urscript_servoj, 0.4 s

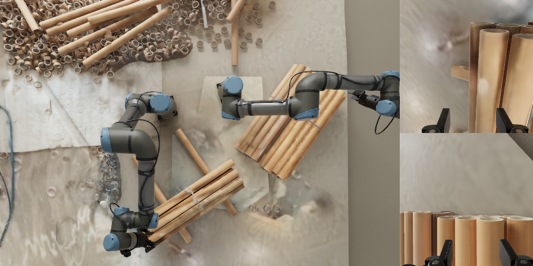R joints -198 -145 -29 -123 116 -61, -231 -901 191, 54 24 -80, -63 -52 -58, 54. L joints 73 -121 -71 -61 121 53, -735 442 261, -39 -39 -83, 80 30 -52, 54. Camera -248 62 1624, 2 -1 -100, -25 -97 1
servoj([-3.4515, -2.5363, -0.5103, -2.1512, 2.0166, -1.0679]) # right
rq_move(97) # right
servoj([1.2726, -2.1203, -1.2351, -1.0584, 2.1107, 0.9306]) # left
rq_move(98) # left

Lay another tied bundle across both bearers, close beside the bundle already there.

servoj([1.5888, -2.1544, -1.2034, -1.1208, 2.0106, 1.1564]) # left
